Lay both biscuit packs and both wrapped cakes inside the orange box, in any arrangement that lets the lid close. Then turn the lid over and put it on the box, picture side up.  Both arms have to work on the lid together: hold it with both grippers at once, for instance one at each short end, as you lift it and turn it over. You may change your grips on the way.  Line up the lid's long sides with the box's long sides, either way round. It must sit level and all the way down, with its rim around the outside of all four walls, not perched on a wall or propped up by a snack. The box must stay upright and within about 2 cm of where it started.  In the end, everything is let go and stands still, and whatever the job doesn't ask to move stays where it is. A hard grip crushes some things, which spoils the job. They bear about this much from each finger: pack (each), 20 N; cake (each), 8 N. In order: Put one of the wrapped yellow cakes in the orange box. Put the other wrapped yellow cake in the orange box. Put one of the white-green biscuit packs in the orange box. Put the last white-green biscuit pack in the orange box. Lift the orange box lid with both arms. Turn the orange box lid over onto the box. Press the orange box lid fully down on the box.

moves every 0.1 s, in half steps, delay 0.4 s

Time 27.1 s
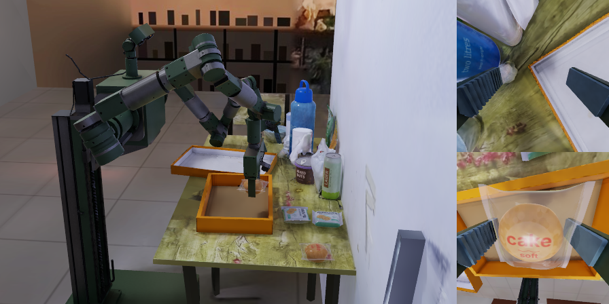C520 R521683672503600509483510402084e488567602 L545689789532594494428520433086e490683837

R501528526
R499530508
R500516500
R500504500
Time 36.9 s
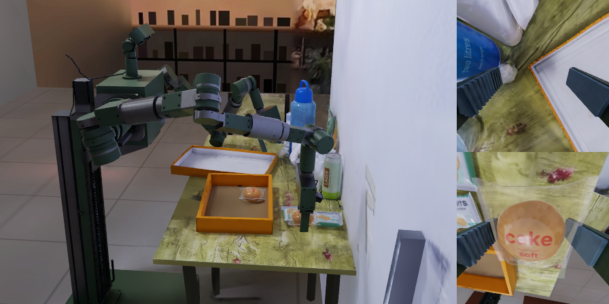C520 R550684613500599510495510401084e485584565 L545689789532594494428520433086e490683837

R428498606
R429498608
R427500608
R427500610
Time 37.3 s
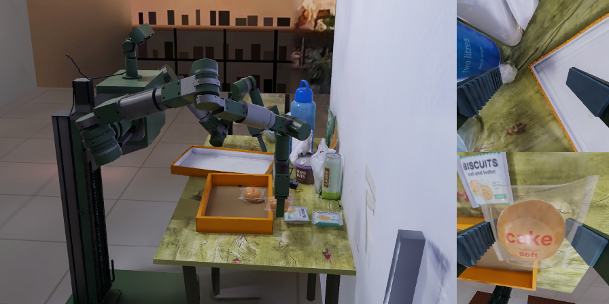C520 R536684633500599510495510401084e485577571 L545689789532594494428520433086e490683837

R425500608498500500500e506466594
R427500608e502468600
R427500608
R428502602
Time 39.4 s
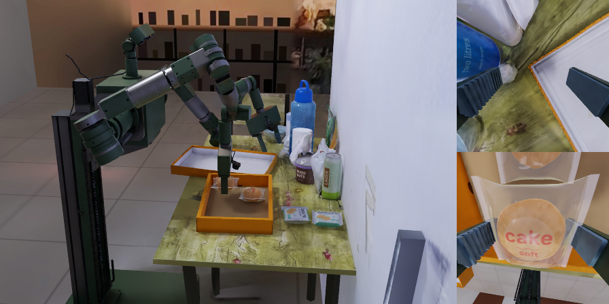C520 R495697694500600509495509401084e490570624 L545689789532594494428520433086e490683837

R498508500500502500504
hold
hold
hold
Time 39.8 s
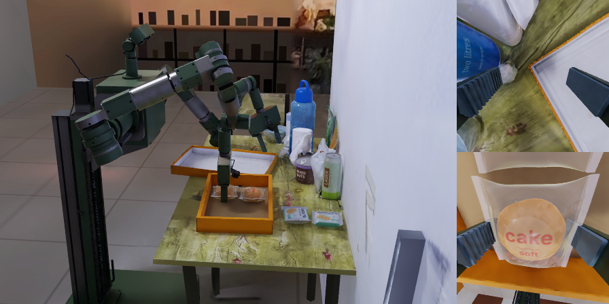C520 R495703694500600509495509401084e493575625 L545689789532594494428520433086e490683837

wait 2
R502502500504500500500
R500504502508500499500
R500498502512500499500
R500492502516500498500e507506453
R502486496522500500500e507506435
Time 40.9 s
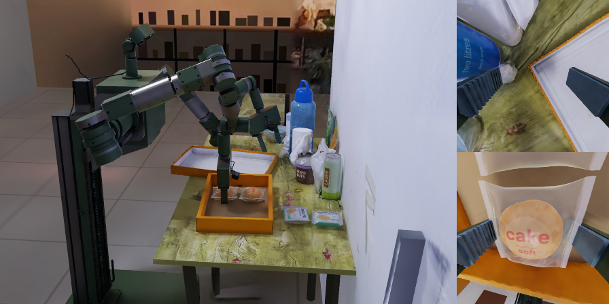C520 R495702695501598522494522403086e494576617 L545689789532594494428520433086e490683837

hold
hold
R500488496
R499474492
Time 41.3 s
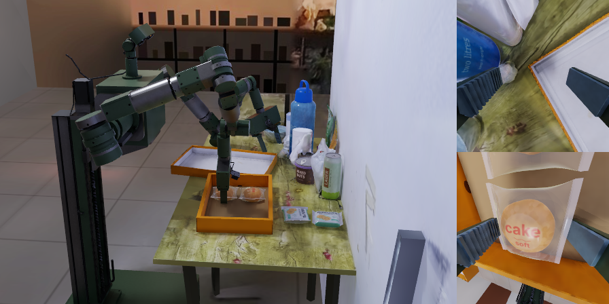C520 R495701693502596528494528404086e494575609 L545689789532594494428520433086e490683837

R500448484
R500428478
R521438472500502498500
R539456468498502496500
R570480459493504493500
R598498452489506491500
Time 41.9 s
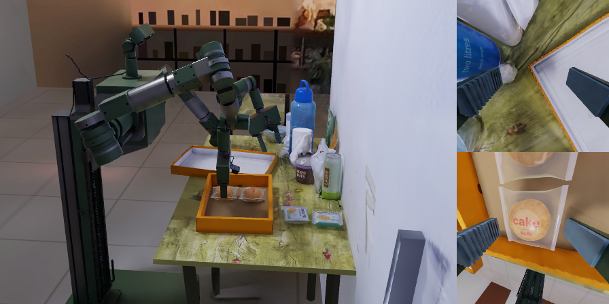C520 R495690691502596528495528404086e492572604 L545689789532594494428520433086e490683837

R609504450489506489500
R613506448489506489500
R613508444487506489500
R611508444487504489500
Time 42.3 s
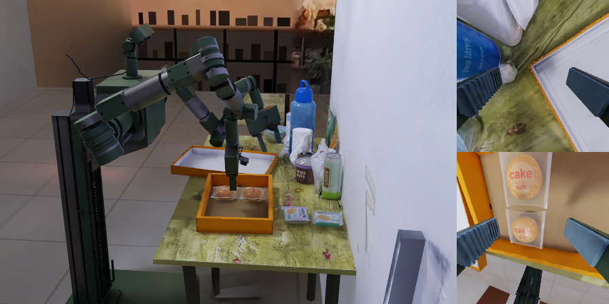C520 R506685684506597524494524403086e489569598 L545689789532594494428520433086e490683837

R613506446489504489500
R613506446489506489500
R611508446487506489500e514522519
R611508446487506489500
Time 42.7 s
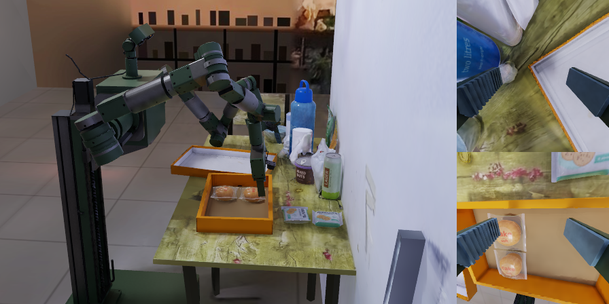C520 R531686672515598514492516402086e491572596 L545689789532594494428520433086e490683837

R611506448489506489500
R607508449489504489500
R582518459491504493500
R563522471493504495500
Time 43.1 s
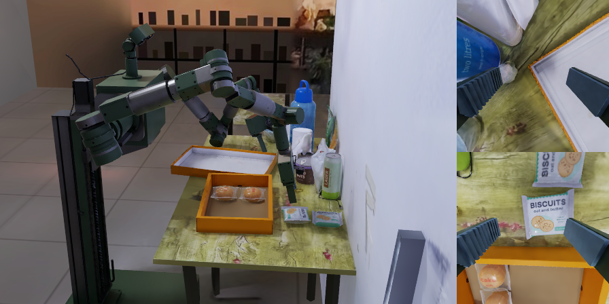C520 R559687659525597503489506401086e495579599 L545689789532594494428520433086e490683837

R535526486
R514530497
R504518500
R500506500
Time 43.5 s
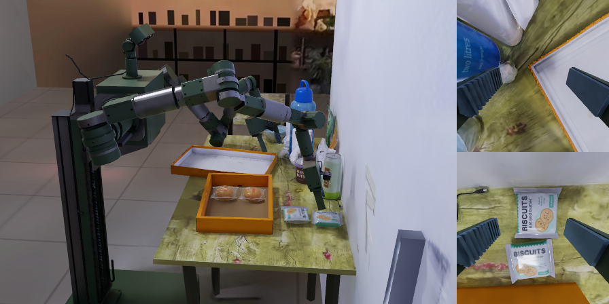C520 R577689650530595496486500401086e498585602 L545689789532594494428520433086e490683837

hold
hold
hold
R506512495
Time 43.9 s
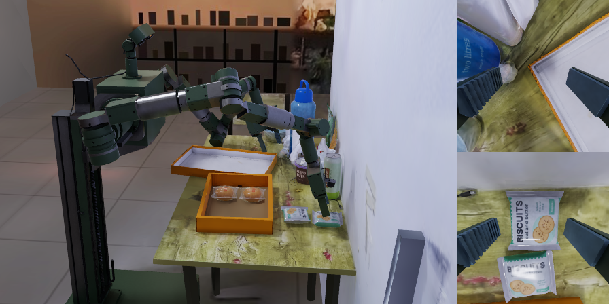C520 R579694649530595495486499401086e500590604 L545689789532594494428520433086e490683837

R511522493
R511530493
R512534495
R510530497
R508526499
R504516500500500500495
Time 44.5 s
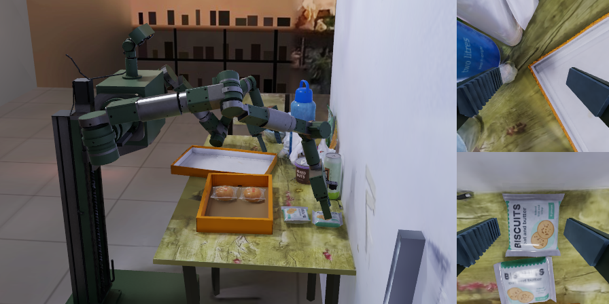C520 R581697648530595495486499401086e500593604 L545689789532594494428520433086e490683837

R500504500500500500495
R500500500500500500494
R500500500500500500494
R500500500500500500494
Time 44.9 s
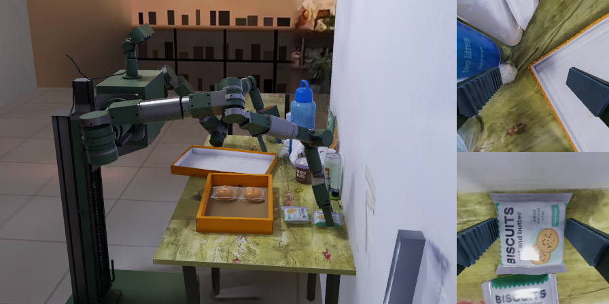C520 R583702647530595495486499401085e502597605 L545689789532594494428520433086e490683837

R500500500500500500494
R500500500500500500495
R500500500500500500507
hold
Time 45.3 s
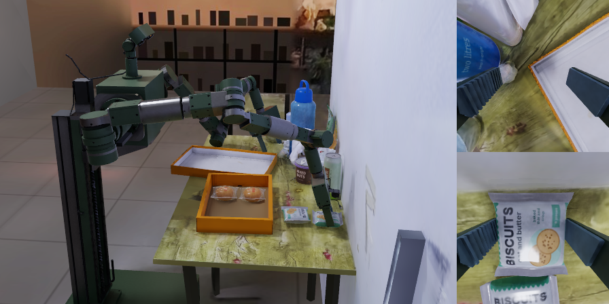C520 R583703647530595495486499401080e502597605 L545689789532594494428520433086e490683837

hold
hold
hold
R500486500
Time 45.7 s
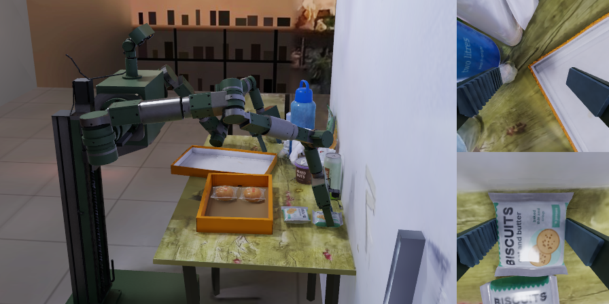C520 R583703647530595495486499401080e502597605 L545689789532594494428520433086e490683837

R500472500
R500444500
R500420500
R482422504
R464430506
R429458511500496500500
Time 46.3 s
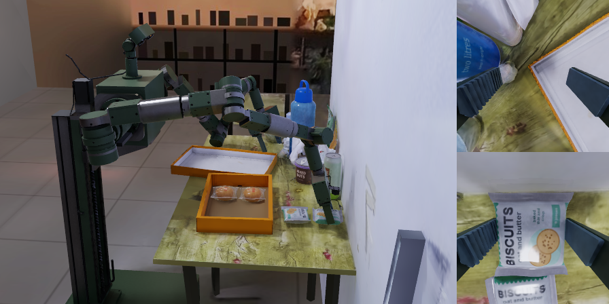C520 R583697648530595494486499401080e500593605 L545689789532594494428520433086e490683837

R399480516
R383488516500494498500
R377492519500494498500
R373492519500494500500
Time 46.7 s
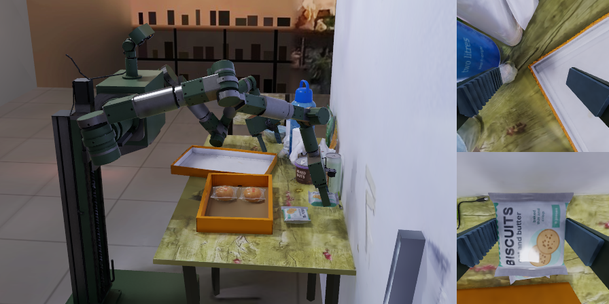C520 R577684649531595495487499401080e497583603 L545689789532594494428520433086e490683837

R377492519
R381496518498496500500
R385496518498494500500
R415506515
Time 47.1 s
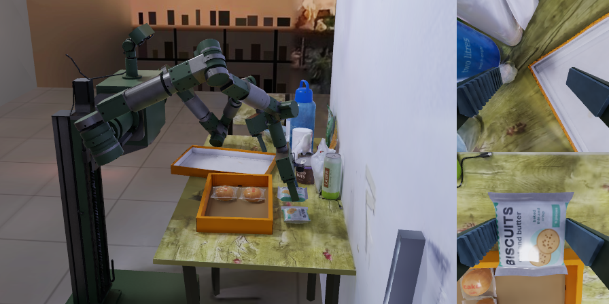C520 R547682654530595497491499400080e488566600 L545689789532594494428520433086e490683837

R445518510500496498500e483476534
R474526505
R494530501
R500518500
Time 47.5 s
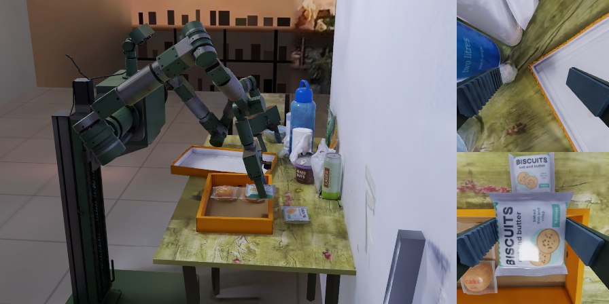C520 R524682657530595497493499400080e481556603 L545689789532594494428520433086e490683837

R498504500
hold
hold
hold
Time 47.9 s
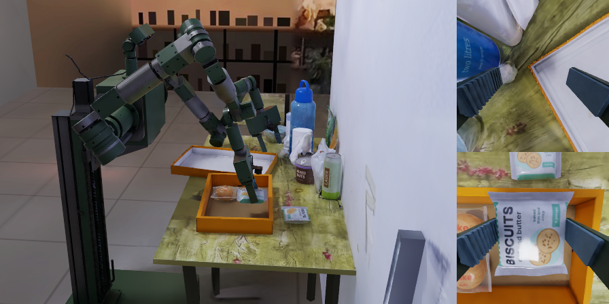C520 R520687658531595497494499400080e480555608 L545689789532594494428520433086e490683837

R500510500
R500520500
R500534500
R500548500
R500544500
R498534500
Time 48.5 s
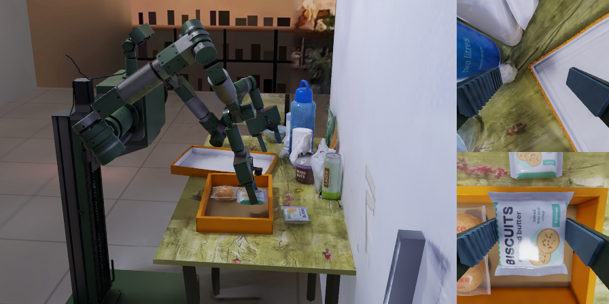C520 R521689658531595497494499400080e482556609 L545689789532594494428520433086e490683837

R498526500
R500518500
R500508500500500500514
R500502500500500500507
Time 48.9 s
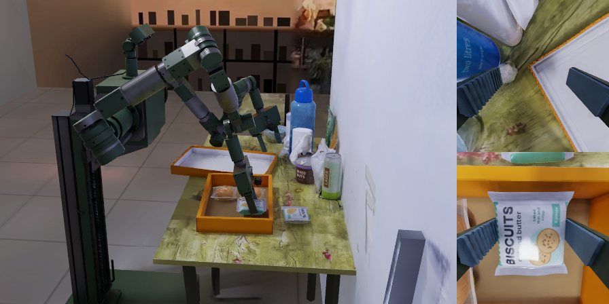C520 R521698658531595497494499400080e485560613 L545689789532594494428520433086e490683837

hold
hold
hold
hold
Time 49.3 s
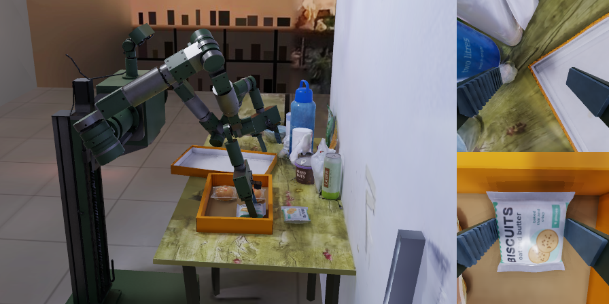C520 R520700658531595497494499400086e486562614 L545689789532594494428520433086e490683837

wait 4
R496488500
R492476501
R488454501500502500500
R486438499500506500500
R504450500502522502500
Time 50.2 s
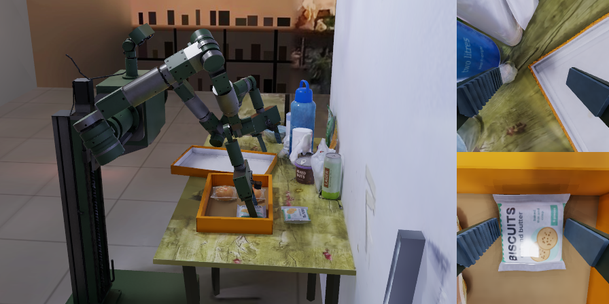C520 R521700658531595497494499400086e486561614 L545689789532594494428520433086e490683837

R524470500504534502500
R542486498504548504500
R554496496505560506500
R560502498504564504500
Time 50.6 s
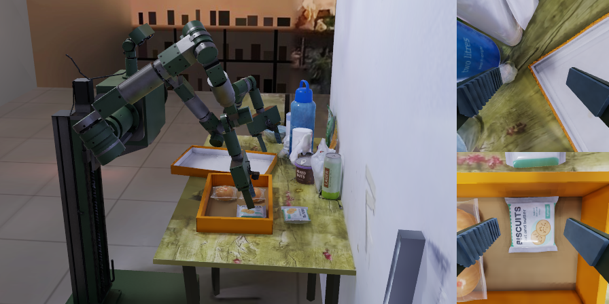C520 R519689658530595495486499401086e482557612 L545689789532594494428520433086e490683837

R556504496504564504500
R556504498505562506500
R558504498505564506500
R560504498504564504500
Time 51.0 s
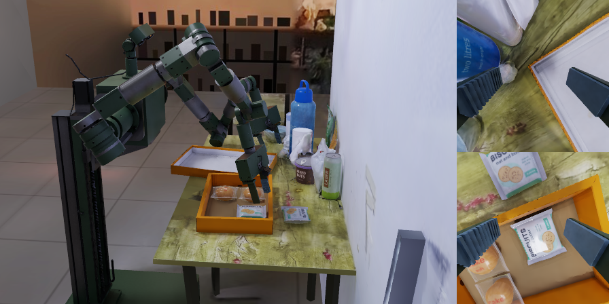C520 R530687657524596487446502416086e485560613 L545689789532594494428520433086e490683837

R556506498505564506500
R556506498506562503500
R554508496504560504500
R540514496503544506500
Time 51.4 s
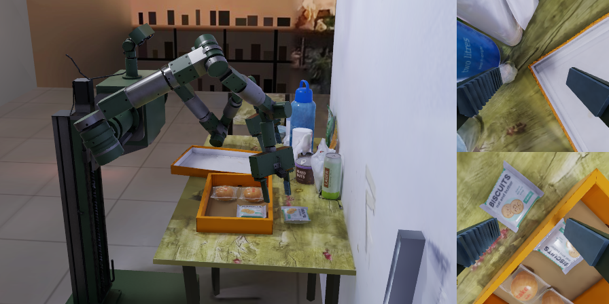C520 R543687656513597481413503451086e490569617 L545689789532594494428520433086e490683837

R526522497502532504500
R512528497502516502500
R502528496
R500516496
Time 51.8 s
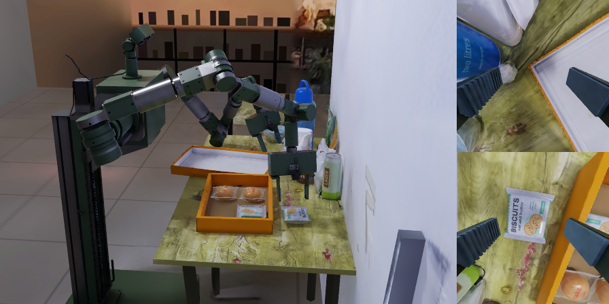C520 R555689656502598481400501492086e496579621 L545689789532594494428520433086e490683837

Re503510492
Re503508492
hold
hold
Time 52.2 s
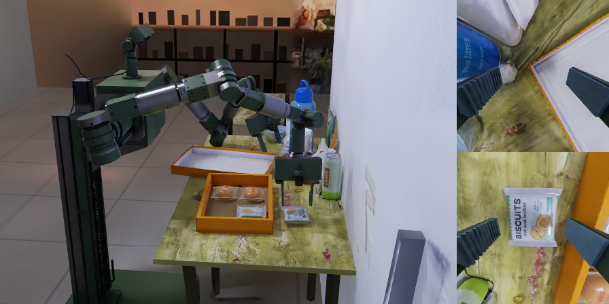C520 R555694655500598482400500499086e498585621 L545689789532594494428520433086e490683837

hold
R500512496500502500500
R499522490500504500500
R499530490
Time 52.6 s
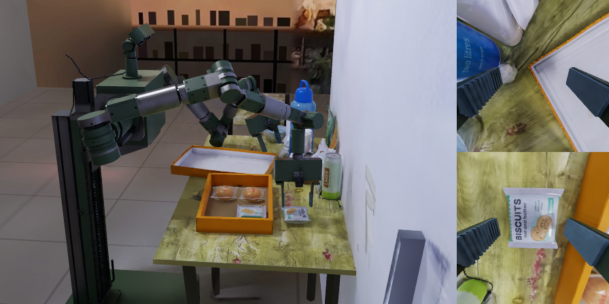C520 R556694655500598482400500499086e498586620 L545689789532594494428520433086e490683837

R501534490
R499530492
R499528494
R500516498500502500495
R500504500500502500495
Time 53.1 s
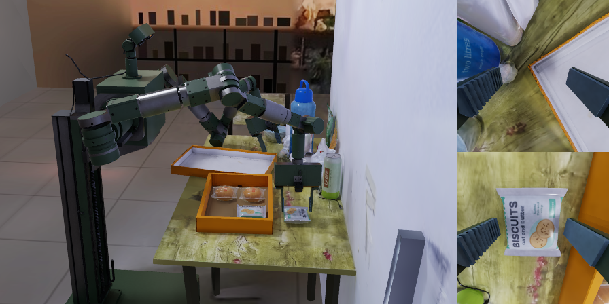C520 R555700653500598482400500501086e499589620 L545689789532594494428520433086e490683837

R500500500500500500494
R500500498500500500494
R500500498500500500494
R500500500500500500494
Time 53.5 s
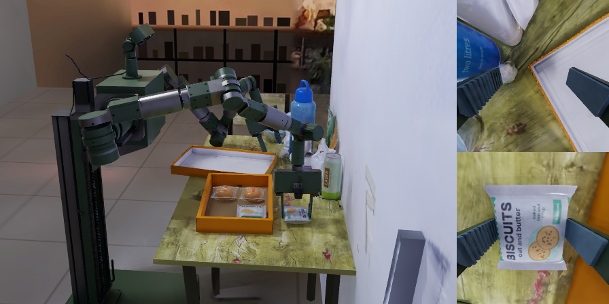C520 R555703653500598482400500501084e500591619 L545689789532594494428520433086e490683837

R500500500500500500495
R500500500500500500507
hold
hold
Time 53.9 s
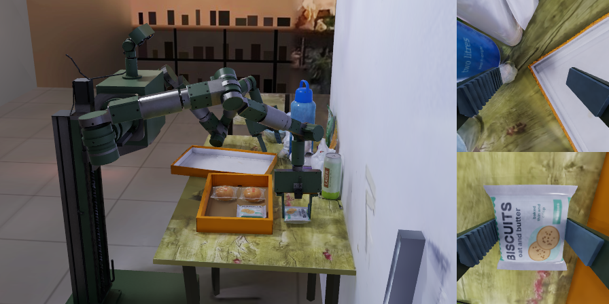C520 R555703653500598482400500501080e500591619 L545689789532594494428520433086e490683837

hold
hold
R500486500
R500472500
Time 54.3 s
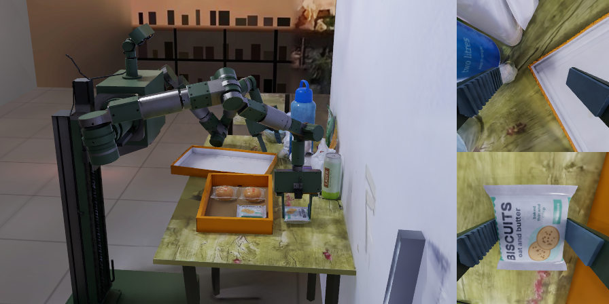C520 R555703653500598482400500501080e500590619 L545689789532594494428520433086e490683837

R500442500
R500418500
R482422504500486500500
R464432506500472500500
R438460506500456498500
R416484509500440500500
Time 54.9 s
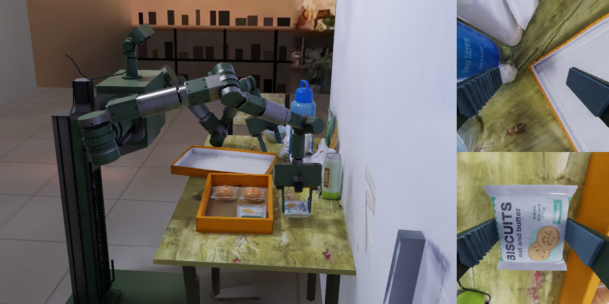C520 R555695652499598481400500501080e498586618 L545689789532594494428520433086e490683837

R412488509500434500500
R408492509500434500500
R411492511502434498500
R403496510500432500500
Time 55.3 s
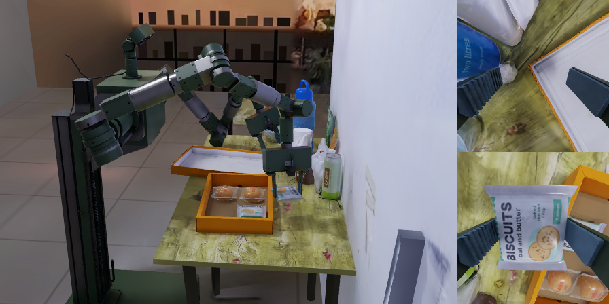C520 R541684654504598482405498468080e491570614 L545689789532594494428520433086e490683837

R405494510500430500500
R405496512500432500500
R405498512500434500500
R409498511500436500500
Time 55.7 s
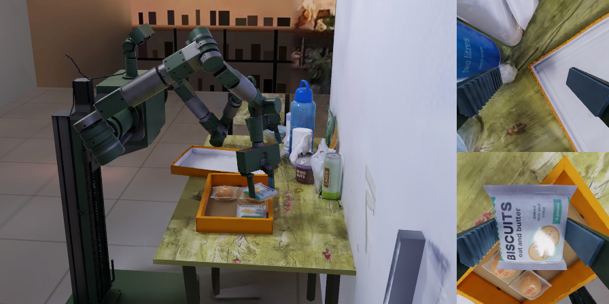C520 R521683656512598487433499426080e484559607 L545689789532594494428520433086e490683837

R430508507500452500500
R450518505500464500500
R476526502500482500500
R494530501
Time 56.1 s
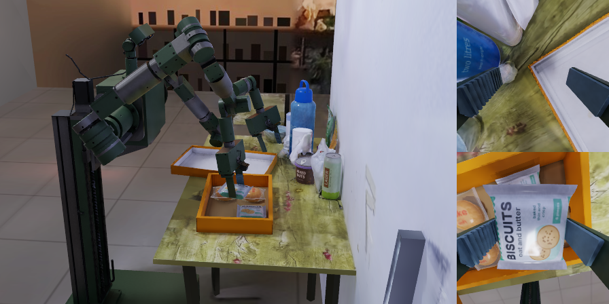C520 R501682658516598495478498402080e479554604 L545689789532594494428520433086e490683837

R500518500
R500504500
hold
hold
